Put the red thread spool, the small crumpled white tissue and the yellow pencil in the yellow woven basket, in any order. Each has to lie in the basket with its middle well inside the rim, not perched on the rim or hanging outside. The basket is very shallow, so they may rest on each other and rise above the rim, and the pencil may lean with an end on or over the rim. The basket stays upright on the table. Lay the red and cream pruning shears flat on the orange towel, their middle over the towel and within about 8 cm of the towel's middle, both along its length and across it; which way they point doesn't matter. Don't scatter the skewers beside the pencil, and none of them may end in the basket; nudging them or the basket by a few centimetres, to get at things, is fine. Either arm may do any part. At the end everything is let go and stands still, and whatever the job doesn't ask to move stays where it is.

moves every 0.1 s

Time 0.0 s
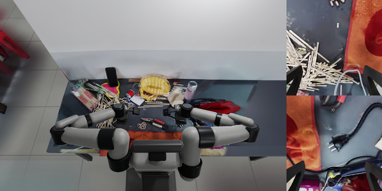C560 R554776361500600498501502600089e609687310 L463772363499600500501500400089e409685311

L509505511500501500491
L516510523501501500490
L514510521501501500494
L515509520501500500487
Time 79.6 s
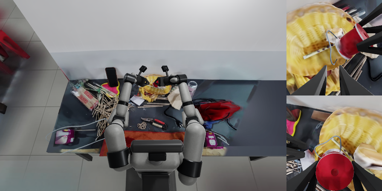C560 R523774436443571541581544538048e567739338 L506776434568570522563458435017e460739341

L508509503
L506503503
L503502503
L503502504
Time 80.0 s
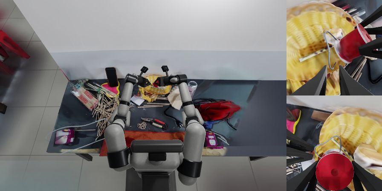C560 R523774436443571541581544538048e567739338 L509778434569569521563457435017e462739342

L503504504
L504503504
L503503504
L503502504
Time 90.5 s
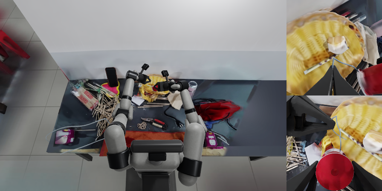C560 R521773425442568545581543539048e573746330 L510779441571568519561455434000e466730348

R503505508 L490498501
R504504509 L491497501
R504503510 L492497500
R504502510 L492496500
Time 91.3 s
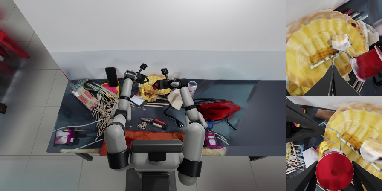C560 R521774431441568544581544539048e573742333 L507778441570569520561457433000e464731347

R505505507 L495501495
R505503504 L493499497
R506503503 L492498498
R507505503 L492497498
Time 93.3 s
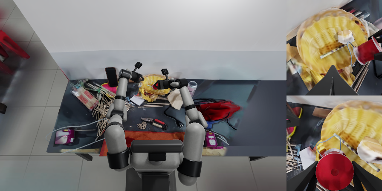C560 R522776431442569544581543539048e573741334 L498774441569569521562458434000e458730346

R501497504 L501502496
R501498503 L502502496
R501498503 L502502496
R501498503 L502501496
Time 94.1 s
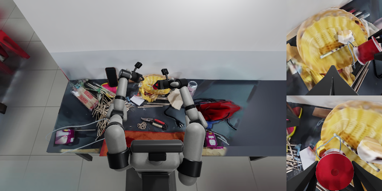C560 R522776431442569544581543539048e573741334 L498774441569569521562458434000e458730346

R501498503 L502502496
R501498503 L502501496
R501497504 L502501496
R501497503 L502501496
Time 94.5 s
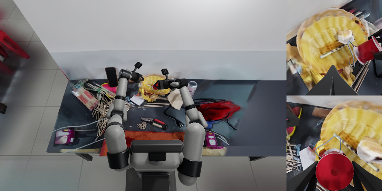C560 R522776431443569544582543539048e573741334 L498774441569569521562458434000e458730346

R501499502 L502501496
R501499502 L502501496
R500499502 L502502497
L502501498
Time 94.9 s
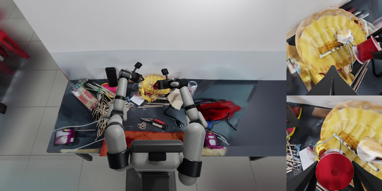C560 R522776431443569544582543539048e573741334 L498774441570569520562457434000e458730346

hold
hold
hold
R501499501
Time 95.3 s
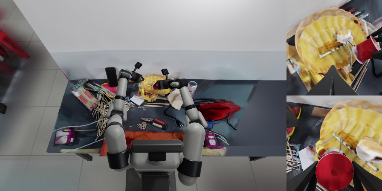C560 R522777431443570544582543539048e573741334 L498774441570569520561457434000e458730346

R500498501
R500498501
R500498501
R500498501
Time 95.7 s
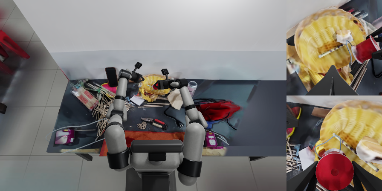C560 R522777431443570544582543539048e573741334 L498774441570568520561456434000e458730346

R500498501
R500498501
R500498501
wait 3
R498501505500502497490 L494500492502502506509
R496502510500504493490 L488499485504504512509
R493502512500504491490 L483500480506506516517
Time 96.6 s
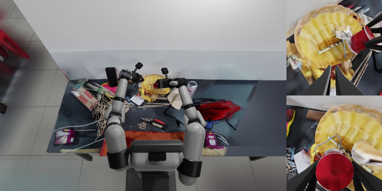C560 R523777434449572547586538535048e570740336 L497772437565574520562465430009e453733344

R491501511500503491490 L479505477506506517511
R491503510499503491490 L479506475507507518515
R492503510499503491490 L480505475507507518510
R492503510499503491490 L484505475506509517514
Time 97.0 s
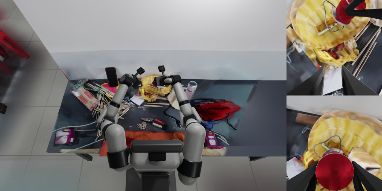C560 R521778439461578549592527530048e563737340 L492772427550584520558485420026e443735337

R492503510499503491490 L486505475506510517509
R491504511499503491490e474494510 L490505474506511516512
R491504512500503491490e472493509 L494503474506512515508
R487507510499502493490 L498505473504514514511
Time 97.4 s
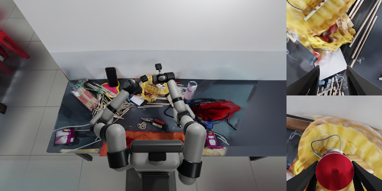C560 R519780445475582551596514525048e555733345 L490775415536592518545500411040e434732333

R488512510499502494490 L500504474504515513507
R492515510500501495490 L505501477504516512509
R493517508 L510500477503517511506
R493519505e484493504 L514501476502518509507
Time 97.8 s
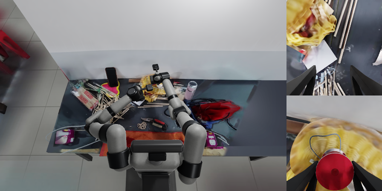C560 R518785448480584551597509523048e549728348 L493778404526596514527507404049e429727332

R494519504e484493504 L514501478502519509505
R492512501 L515502478502519509506
R493506497 L516501477501519508500
R497500499 L517501477501519508506
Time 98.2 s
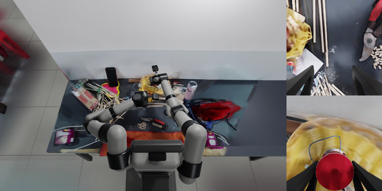C560 R517790449480584551597509523048e545726349 L500781392516598507497507400056e429721333

R497500499 L517502477502519508505
R497501499 L519504476501518507506
R497500499 L522505475501518507500e511487510
R497500499 L517503484502513504500e509490509
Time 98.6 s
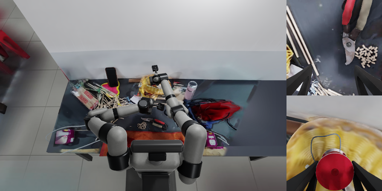C560 R517790450480584551597509523048e545726349 L505784381508600502476504403061e430717336

R498500499 L516505488502511503500
R498501499 L514508488501509504500
R498502498e495504498 L516511484501510504500
R498501499e495505498 L515507488501508502500
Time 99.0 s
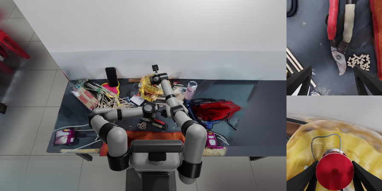C560 R517789450481583552597508523048e545726349 L512788372503600500462501407062e435716338

R496502497 L507503498502505501500
R495503496 L505504499502503501500
R497501498 L506506497501503502500
R497501498 L507506496501503501500
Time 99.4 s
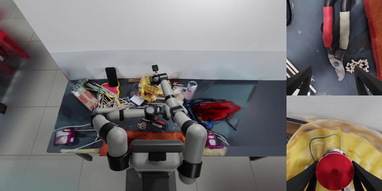C560 R517790450481584551597508523048e544727349 L514789370502600500459501409062e437717339

R497501498 L505503498501503501500
R497502497 L503503499
R497502497 L503503499
R498501498 L503503500502502501500
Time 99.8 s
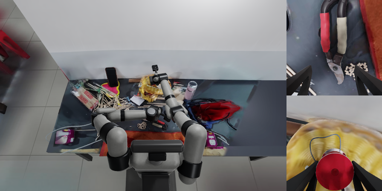C560 R517790450480584551597508523048e544727349 L516791368501600500456500410062e438717340

R498501498 L502504500
R498502497 L502504499
R498502497 L502501502
R498501498 L501501503
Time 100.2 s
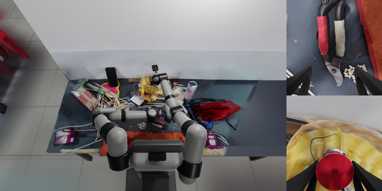C560 R517789450480583551597508523048e544727349 L517791367500600500455500410062e439718340

R497501498e496504498 L500501504
R498502497e496504498 L500501504
R495503496 L500500504
R496503496 L500500504
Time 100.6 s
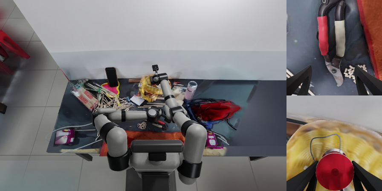C560 R517789450481584552597508523048e543728348 L517792367500600500455500410062e439718340

R497502497 L500500504
R497502497 L500501504
R497502497 L500501502
R497502497
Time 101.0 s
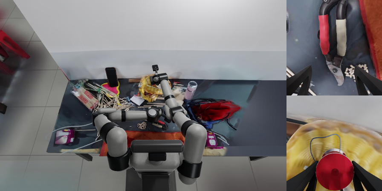C560 R517789450481584552597508523048e543728348 L517792367500600501456501410062e439718340

R497502497
R497501498
R497500499
R497500499
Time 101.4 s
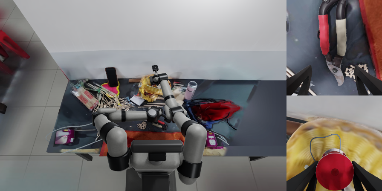C560 R517790450481584551597508523048e543728348 L517792367500600501455501411062e439718340

hold
hold
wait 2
R499500500500500500516 L501513500
R500500500500501500516 L502526499
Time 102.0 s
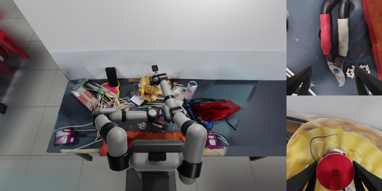C560 R516790450480584551597509523056e544729348 L516794368499600502456501410062e440719340

R503487493500500500514 L502530496
R507474486 L503525495
R511478488 L504515499
R519486485499499496500 L502513500
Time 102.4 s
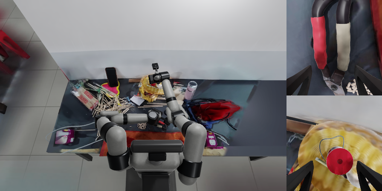C560 R517780445478583551596510525064e547735344 L516803367499600501456500410062e441724338

R521488477497495495500 L503512500
R525483477498494494500 L502513500
R528488478498492493500 L503508500499501499460
R528493476497490493500 L503503499499501499460
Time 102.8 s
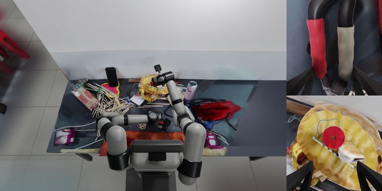C560 R524775435479587545593504536064e557738341 L516807367499600501456500410053e442727338

R528497479496492493500 L502501498499501499460
R530495480497491492500 L502501498499501499460
R528491479497489492500 L502501498499501499460
R528492482497491493500 L501501498
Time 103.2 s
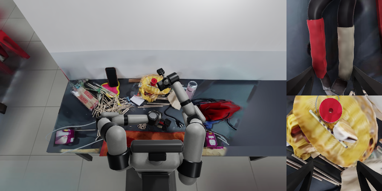C560 R531774426480591538588499548064e570736339 L517807367499600501455500410053e442727338

R531493482497492493505 L501501498
R529492478497489493505 L501501498
R528492481498491493500 L502501498
R528492486499493493500 L502501498
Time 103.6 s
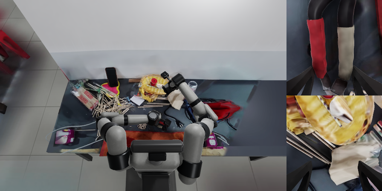C560 R542771417485594530580494560068e585726336 L517807367499600500455500411053e442727338

R521493486499492494500e528464494
R519492488499493495500e525463494
R523490496501496495500
R517492499501498496500
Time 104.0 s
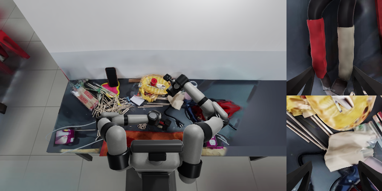C560 R549770411488596526573492567068e593714333 L517807367500600500455500411053e442727338

R509495496500497498500
R507496496500497498500e508479497
R509496498501497498500e508477497
R511492503502499498500
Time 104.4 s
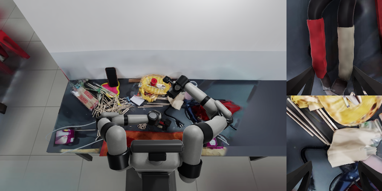C560 R549769408487596523569492572068e596709332 L517807367500600500455500411053e442727338

R512495503501500498500
R508498499
R507498499501499499500
R508497500501498498500e504481497
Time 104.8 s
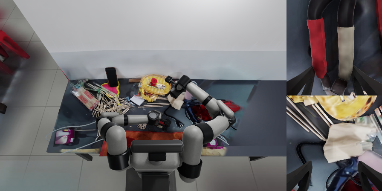C560 R552769406489597522568491573068e597706331 L517807367500600500455500411053e442727338

R504497500e501481499
R506494506
R508495508503502499500
R506498506
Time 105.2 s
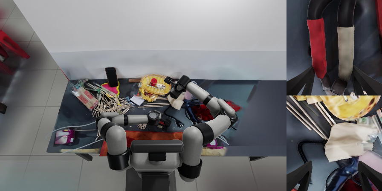C560 R551768406489597522567491574068e598702331 L517807367500600500455500411053e442727338

R505498505
R505498505
R504498505
R504498505
R504498505
R504498505
R504498505
R504499504
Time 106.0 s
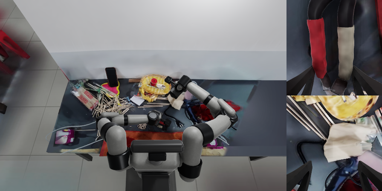C560 R552768407489597523567490574068e598702331 L517807367500600500455500411053e442727338

R503499503
R501499502
hold
L500482495
L499464491500499500490
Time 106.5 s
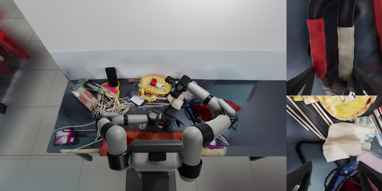C560 R552768407489597523567490573068e598702331 L517807367500600500455500411053e442727337

L497464481501497500490
L492478473501495501490
L490488467500495501490
L488493468501495501490
